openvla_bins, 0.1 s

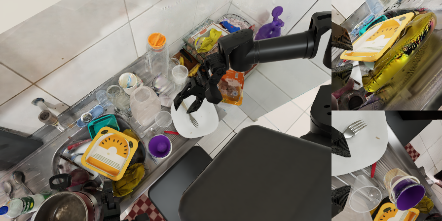R 71 2 749, -42 66 63, -90 -22 -37, 54. L -251 302 690, -40 -43 81, -29 90 34, 27. Camera 925, 0 -32 -95

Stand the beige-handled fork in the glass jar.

131 120 134 145 134 103 112 128 128 128 128 128 128 75
